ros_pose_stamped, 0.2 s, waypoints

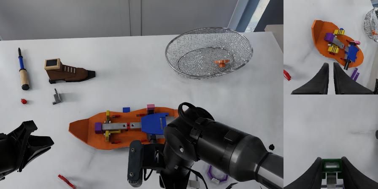R 219 -70 103, -5 7 -100, 100 -6 -5, 27. L 282 195 169, 51 -53 -68, 32 -61 72, 8. Camera 83 -6 643, 56 -2 -83, -3 -100 0
right_pose: {position: {x: 0.2192, y: -0.0697, z: 0.1026}, orientation: {x: -0.729, y: -0.683, z: -0.006, w: 0.041}}
right_gripper: {position: 0.0268}
left_pose: {position: {x: 0.2816, y: 0.1952, z: 0.1689}, orientation: {x: 0.878, y: 0.260, z: 0.185, w: 0.356}}
left_gripper: {position: 0.0081}

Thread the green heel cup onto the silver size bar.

right_pose: {position: {x: 0.2195, y: -0.0528, z: 0.1065}, orientation: {x: -0.860, y: -0.492, z: 0.003, w: 0.132}}
right_gripper: {position: 0.0000}
left_pose: {position: {x: 0.2971, y: 0.1648, z: 0.1784}, orientation: {x: 0.926, y: 0.049, z: 0.199, w: 0.316}}
left_gripper: {position: 0.0236}
